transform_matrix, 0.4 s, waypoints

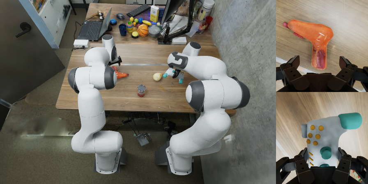R 551 -242 177, 6 14 -99, -93 38 0, 59. L 668 258 99, 0 0 -100, -41 91 0, 85. Camera -125 44 1156, 46 0 -89, 1 -100 1
right matrix: -0.375 -0.925 0.056 0.551 -0.915 0.380 0.139 -0.242 -0.150 0.001 -0.989 0.177; gripper: 0.059
left matrix: -0.913 -0.408 -0.002 0.668 -0.408 0.913 -0.005 0.258 0.004 -0.003 -1.000 0.099; gripper: 0.085

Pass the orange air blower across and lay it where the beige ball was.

right matrix: -0.376 -0.925 0.056 0.551 -0.915 0.380 0.139 -0.242 -0.150 0.001 -0.989 0.177; gripper: 0.019
left matrix: -0.912 -0.411 0.001 0.678 -0.411 0.912 -0.004 0.259 0.001 -0.005 -1.000 0.047
